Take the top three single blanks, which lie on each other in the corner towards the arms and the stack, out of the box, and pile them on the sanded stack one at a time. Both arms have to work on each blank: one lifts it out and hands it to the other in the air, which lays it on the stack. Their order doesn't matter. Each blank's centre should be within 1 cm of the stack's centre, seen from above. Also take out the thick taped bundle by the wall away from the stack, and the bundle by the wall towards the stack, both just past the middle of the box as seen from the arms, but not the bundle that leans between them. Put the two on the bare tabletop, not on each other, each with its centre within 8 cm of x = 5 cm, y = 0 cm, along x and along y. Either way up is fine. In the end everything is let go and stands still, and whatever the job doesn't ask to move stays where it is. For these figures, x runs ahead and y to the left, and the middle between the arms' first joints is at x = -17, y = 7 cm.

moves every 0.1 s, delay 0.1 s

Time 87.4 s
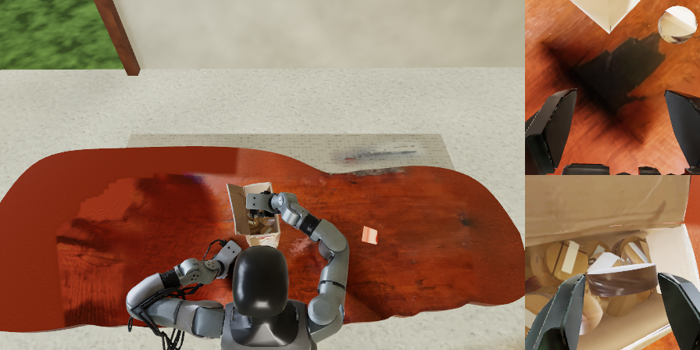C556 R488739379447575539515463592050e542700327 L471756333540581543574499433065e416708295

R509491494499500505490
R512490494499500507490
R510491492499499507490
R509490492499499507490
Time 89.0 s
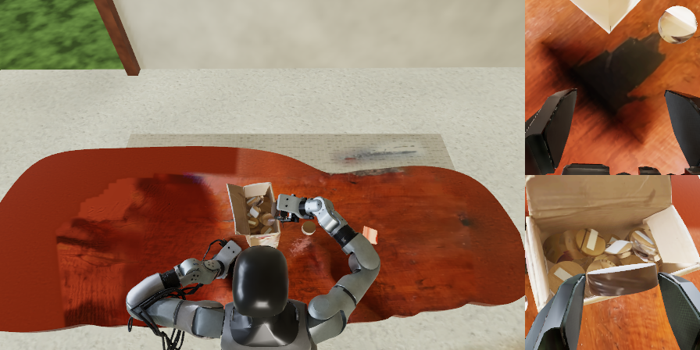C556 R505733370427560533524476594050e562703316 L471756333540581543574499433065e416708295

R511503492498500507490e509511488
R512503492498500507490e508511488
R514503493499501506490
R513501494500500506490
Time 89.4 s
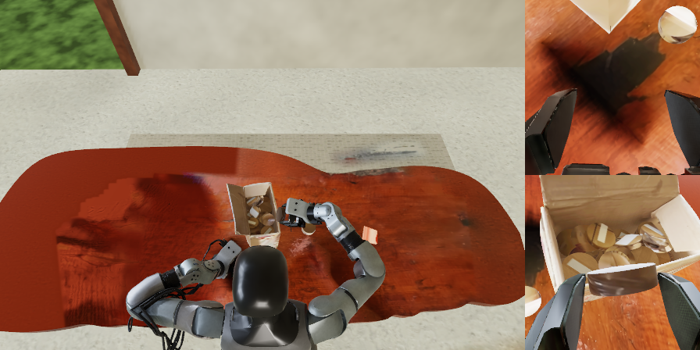C556 R509735367423555531525482595050e565706312 L471756333540581543574499433065e416708295

R512505493499500505490
R510507493499500506490
R510510493499501505490
R510510493499501505490
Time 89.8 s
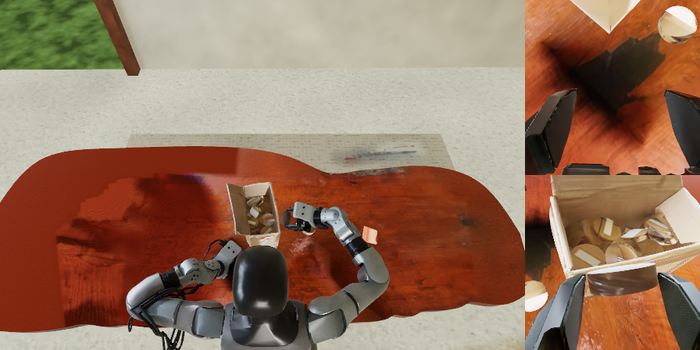C556 R512738364419551530526485595050e567709308 L471756333540581543574499433065e416708295

R511510493498501505490
R511509493498501505490
R511510493498501505490
R509508494499501504490
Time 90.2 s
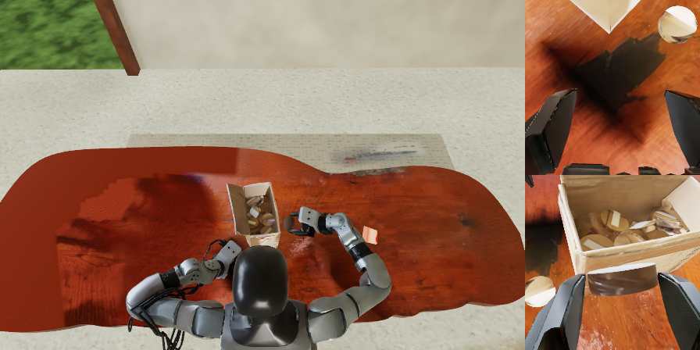C556 R515741362417548529527488596050e568711306 L471756333540581543574499433065e416708295

R507509494499502504490
R505511493499501504490
R505513492498502504490
R505513492498501505490
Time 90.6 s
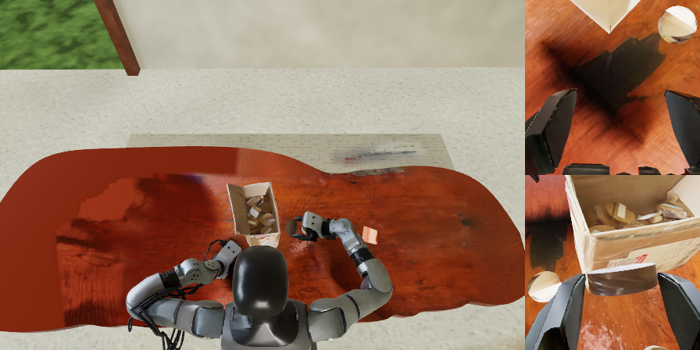C556 R517745359415545529528491596050e569713303 L471756333540581543574499433065e416708295

R505513492498501505490
R505513492499501505490
R505514492498502504490
R505511493498501504490
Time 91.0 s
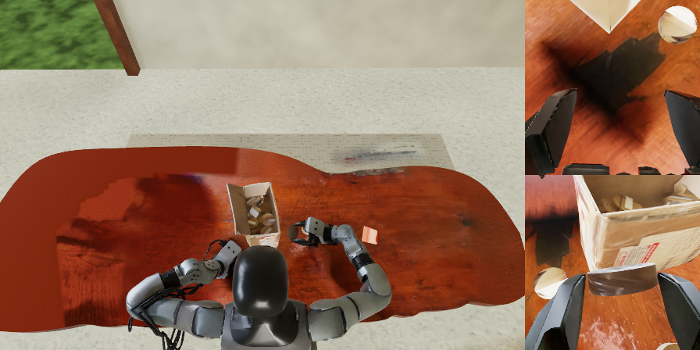C556 R518750357413541529529494596050e569717301 L471756333540581543574499433065e416708295

R503512492499501504490
R502513491499501505490
R501515490498502505490
R501515490498502504490
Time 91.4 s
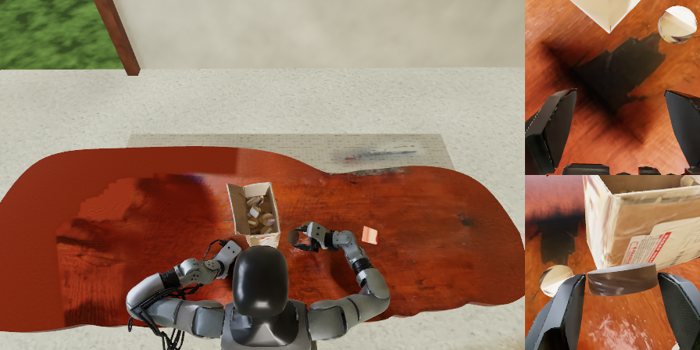C556 R518754354411536529530497595050e568720299 L471756333540581543574499433065e416708295

R501515489498501504490
R500516489499501504490e495515491
R501517489498501504490e494516491
R502513491499501503490
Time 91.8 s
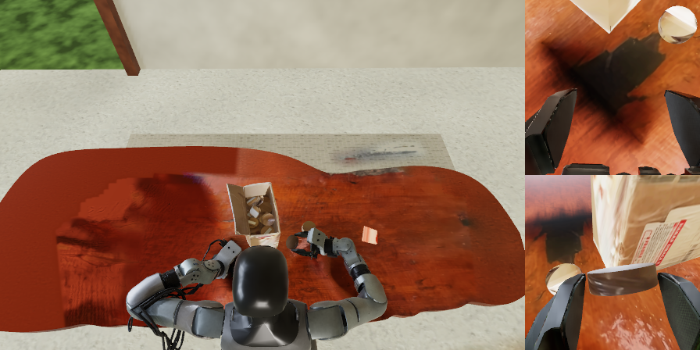C556 R517759351410531529531501595050e567724297 L471756333540581543574499433065e416708295

R502513493499501502490
R500515491499500503490
R500516491498500503490
R501516491
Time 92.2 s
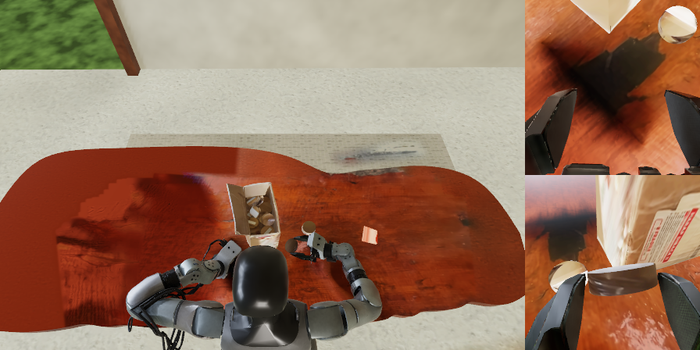C556 R517762350409527530532502595050e564728296 L471756333540581543574499433065e416708295

R501515491498501501490
R500515491498501502490
R500514491
R501513491
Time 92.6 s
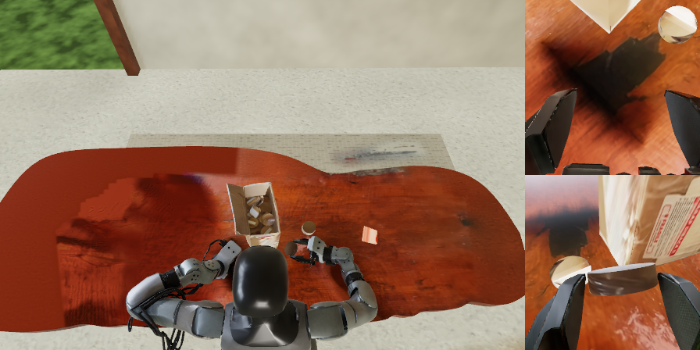C556 R517766349408525531533503594050e562730296 L471756333540581543574499433065e416708295

R501512491498500501490
R500510492
R500510493
R501509494
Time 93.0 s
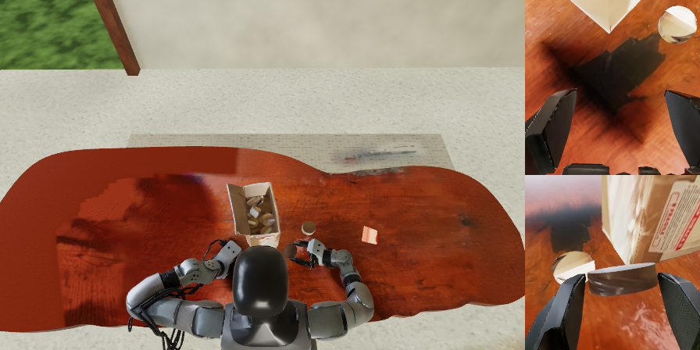C556 R517768348408524531533504594050e560732296 L471756333540581543574499433065e416708295

R500509494
R501509495
R500508496
R501508495
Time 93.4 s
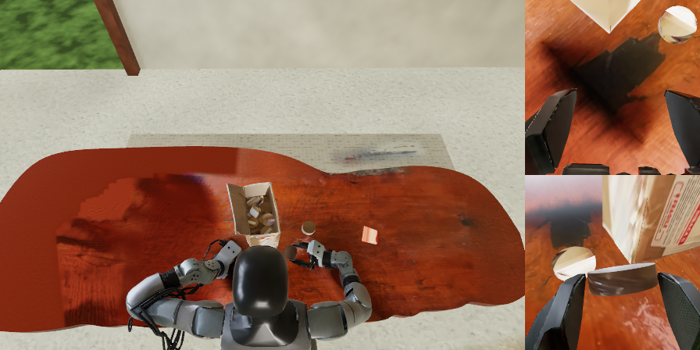C556 R517770348408524531533504594050e559733296 L471756333540581543574499433065e416708295

R501508495
R500508495
R500508495
R500508495
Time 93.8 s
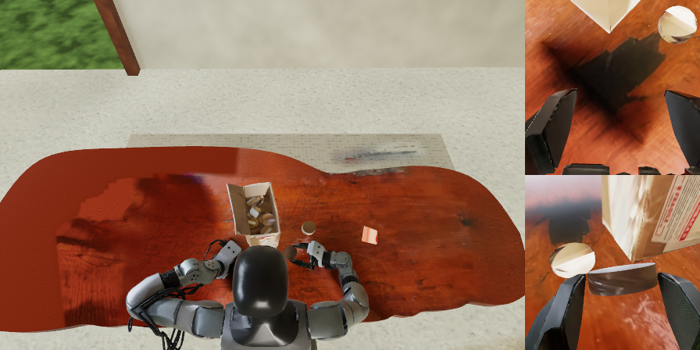C556 R517771348408524531533504594050e558734297 L471756333540581543574499433065e416708295

R500508495
R500508495
R501508495
R500507495
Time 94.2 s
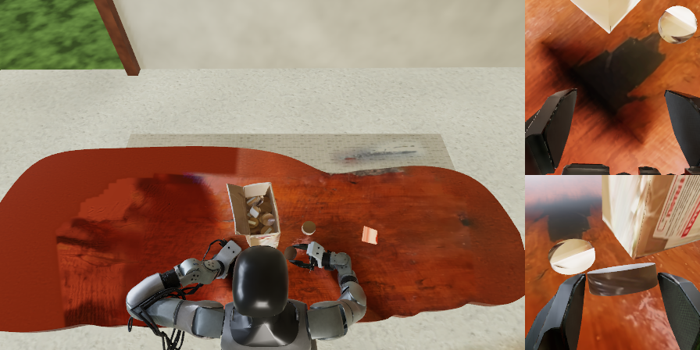C556 R517773348408524531533504594050e556734298 L471756333540581543574499433065e416708295

R500505495
R500504495
R500504495
R500504495
R500503495
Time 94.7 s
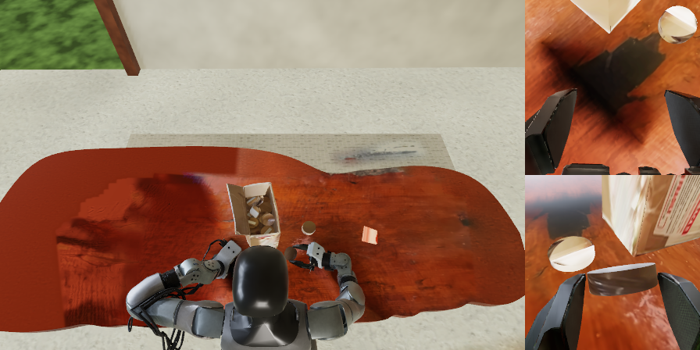C556 R517773347408524531533504594050e556734298 L471756333540581543574499433065e416708295

R500503496
R499501497
hold
hold
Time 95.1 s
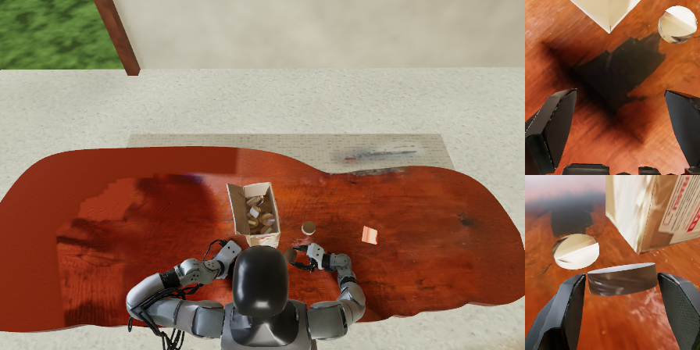C556 R517774346408525530532505595050e556735298 L471756333540581543574499433065e416708295

hold
hold
R501501500500500500524
R501500500500500500524
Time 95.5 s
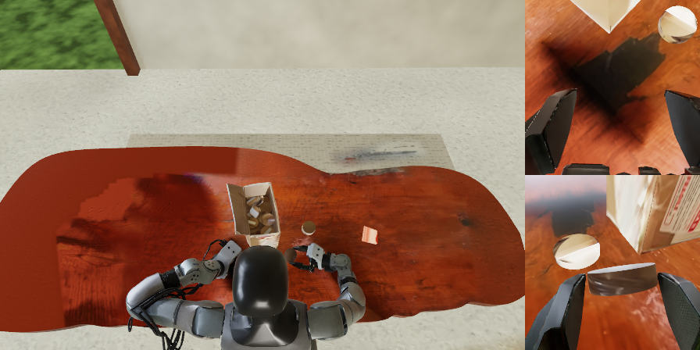C556 R517774346408525530532505594057e556735298 L471756333540581543574499433065e416708295

R501500501500500500515
hold
hold
hold
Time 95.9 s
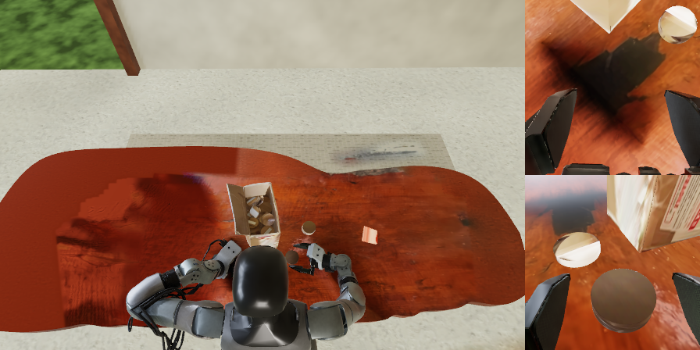C556 R517774346408525530532505595072e556735298 L471756333540581543574499433065e416708295

hold
hold
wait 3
R503496498
R507491497
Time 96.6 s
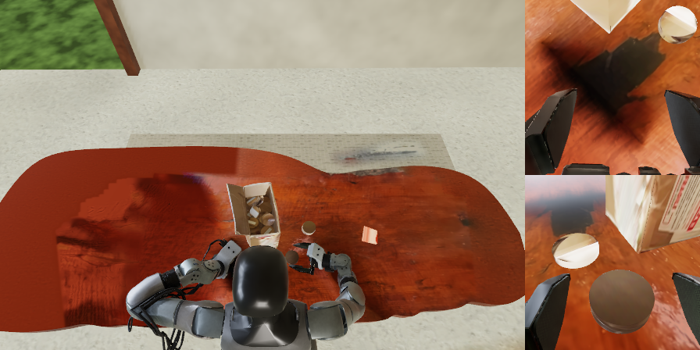C556 R517774346408525530532505595072e556734298 L471756333540581543574499433066e416708295

R507491497
R506489498
R507488497
R508486496
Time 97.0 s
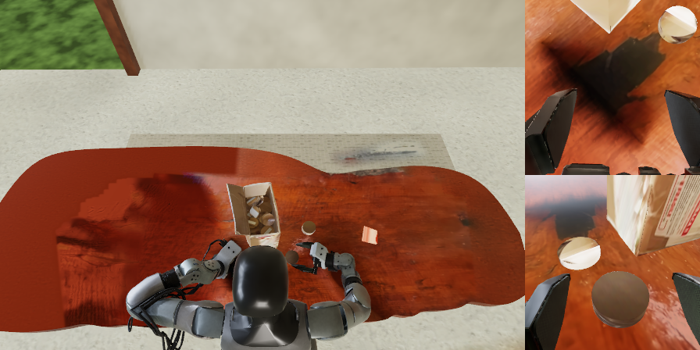C556 R520770345408525530532504595072e560732296 L471756333540581543574499433066e416708295

R506486497
R506485498
R506485498
R506484498
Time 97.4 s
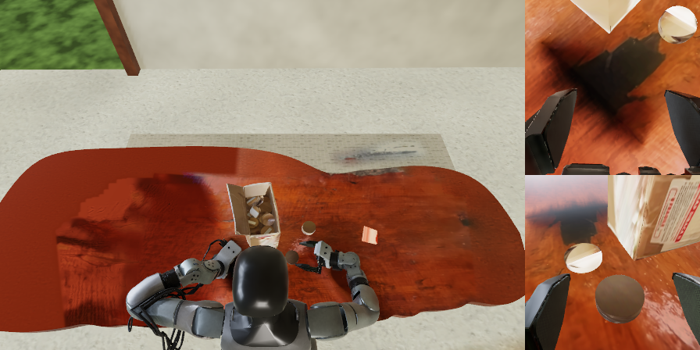C556 R522765345408525530532505595072e564729293 L471756333540581543574499433066e416708295

R506484498
R506484498
R504489499
R503494499
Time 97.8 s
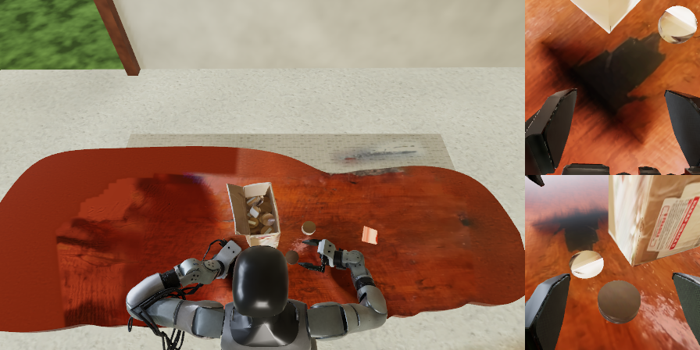C556 R524760344408525529531505595072e567726291 L471756333540581543574499433066e416708295

R502498500
R503499500
R502500500
R502500500
hold
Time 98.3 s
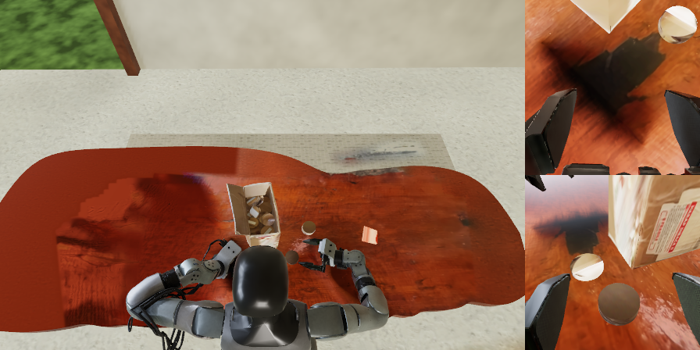C556 R524759344408524530532505595072e568726291 L471756333540581543574499433066e416708295

hold
hold
hold
hold
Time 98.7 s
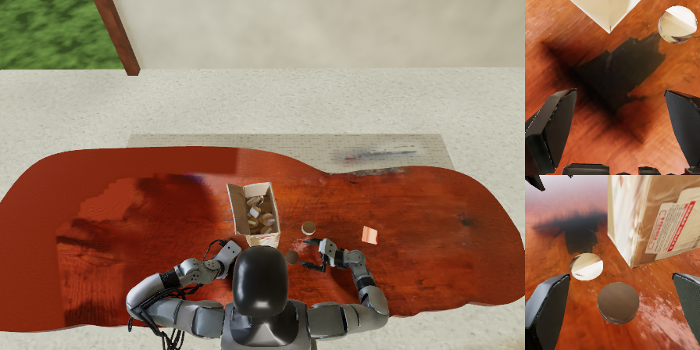C556 R524759344408524530532505595072e568725291 L471756333540581543574499433066e416708295

hold
hold
hold
hold
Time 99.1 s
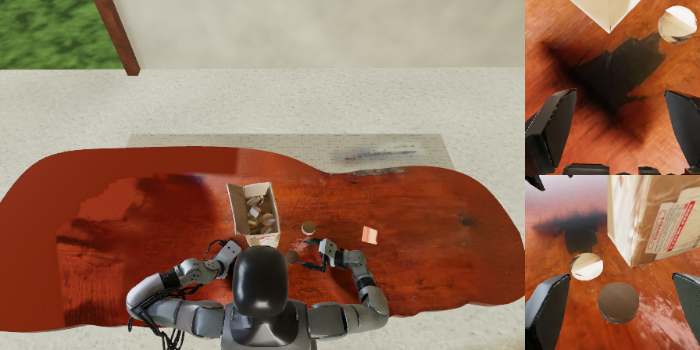C556 R524759344408524530532505595072e568725291 L471756333540581543574499433066e416708295

hold
hold
hold
hold
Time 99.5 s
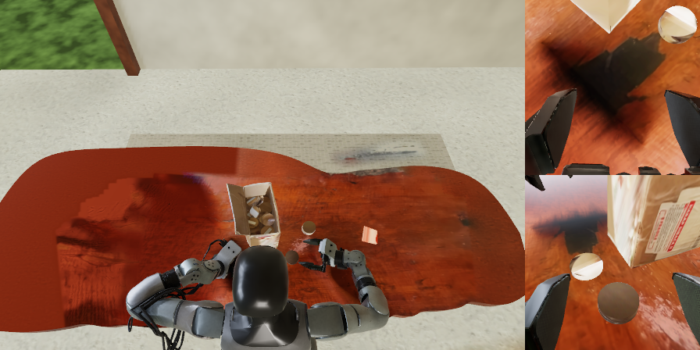C556 R524759344408524530532505595072e568725291 L471756333540581543574499433066e416708295

done
